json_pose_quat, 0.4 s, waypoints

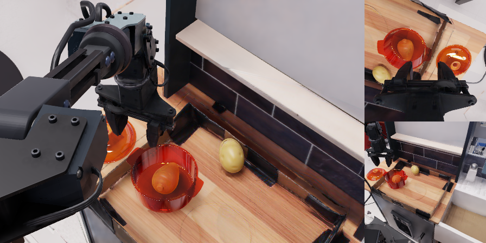R 239 186 92, 1 -1 -100, -41 91 -1, 38. Camera 12 -132 597, 43 45 -79, 73 -69 0
{"arm": {"position": [0.239, 0.186, 0.092], "rotation": [0.003, -0.207, 0.978, -0.003], "gripper": 0.038}}

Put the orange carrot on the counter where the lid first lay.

{"arm": {"position": [0.244, 0.152, 0.088], "rotation": [0.009, -0.195, 0.981, 0.005]}}
